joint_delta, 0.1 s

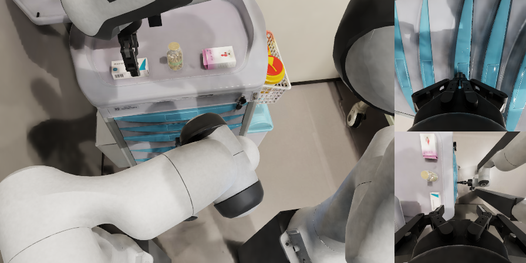R joints 56 9 -14 -116 3 124 85, 429 142 229, 0 -1 -100, -100 0 0, 85. L joints -66 98 14 -97 118 107 24, 452 64 -297, 98 0 -19, 19 1 98, 1. Camera -70 58 769, 46 -6 -88, -13 -99 0

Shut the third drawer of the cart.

R500499500499500502500501 L505506502517502505515499
